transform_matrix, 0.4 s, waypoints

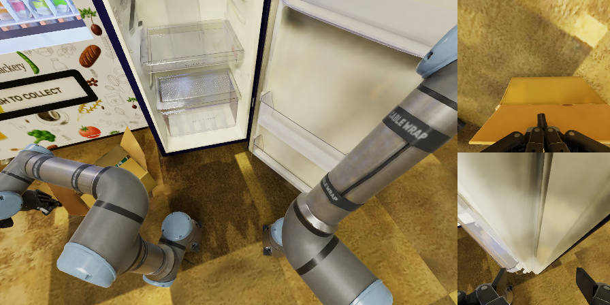R 151 -451 723, 48 1 -88, -1 -100 -2, 88. L 50 700 262, 21 -18 -96, 61 79 -1, 0. Camera -179 -5 1087, 52 4 -85, 5 -100 -1
right matrix: 0.877 -0.011 0.480 0.151 -0.018 -1.000 0.009 -0.451 0.480 -0.016 -0.877 0.723; gripper: 0.088
left matrix: -0.760 0.614 0.213 0.050 0.587 0.789 -0.180 0.700 -0.279 -0.012 -0.960 0.262; gripper: 0.000

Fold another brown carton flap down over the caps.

left matrix: -0.793 0.609 -0.003 0.128 0.609 0.793 0.007 0.626 0.006 0.004 -1.000 0.252
